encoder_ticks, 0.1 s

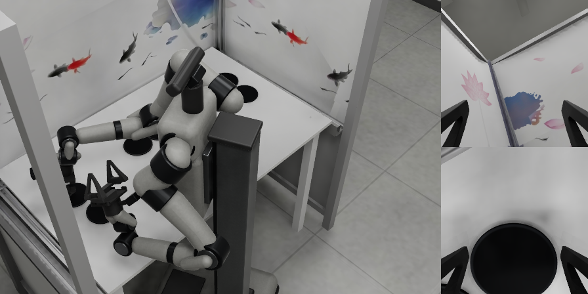R joints -18 -5 -36 -81 14 80 3, 518 57 47, 21 17 -96, 62 -79 0, 90. L joints 54 28 11 -139 0 -77 -6, 255 164 359, 37 -35 86, -9 -94 -34, 90. Torso joints 640. Base. Camera -427 1060 1573, 23 -65 -72, -94 -33 0
1842,1991,1642,1127,2209,2953,2077,90,2668,2366,2178,461,2048,1171,1981,90,640,0,0,2048

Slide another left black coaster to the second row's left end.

1840,1988,1642,1143,2205,2946,2076,89,2668,2366,2178,461,2048,1171,1981,89,640,0,0,2048
